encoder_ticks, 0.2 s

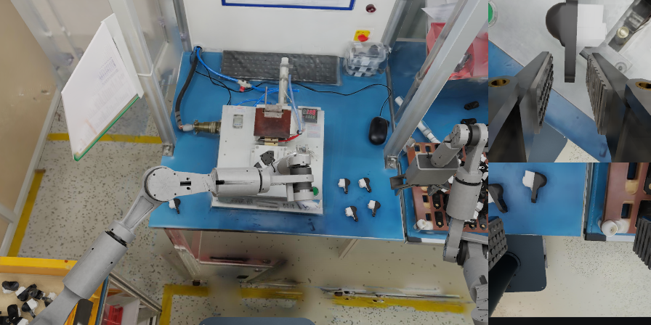R joints -61 79 120 -106 18 139 -3, 457 -427 199, 1 -3 -100, -2 -100 3, 81. L joints -18 108 10 -50 -95 80 -117, 506 -18 208, 33 19 -92, 54 -84 2, 24. Camera 0 17 1302, 45 2 -89, 1 -100 -2
1350,2949,3408,840,2254,3634,2019,81,1844,3272,2156,1482,972,2954,715,24

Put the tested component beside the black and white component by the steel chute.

1354,2950,3406,841,2252,3634,2021,81,1845,3272,2157,1483,972,2954,715,19
